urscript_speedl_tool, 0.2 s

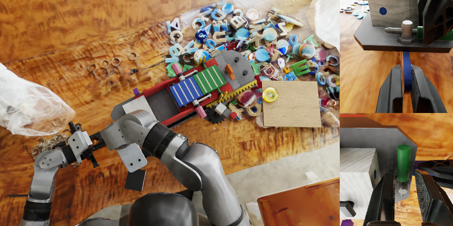R -117 763 122, -9 98 17, -88 0 -47, 20. L -154 792 125, 83 29 47, 49 0 -87, 7. Camera 846, 0 97 23, 100 0 0

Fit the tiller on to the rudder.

speedl(in_tool([0.001, -0.002, 0.000, -0.01, 0.01, -0.01]), a=5) # right
rq_move(174) # right
speedl(in_tool([-0.004, -0.010, 0.000, 0.05, -0.02, -0.03]), a=5) # left
rq_move(255) # left
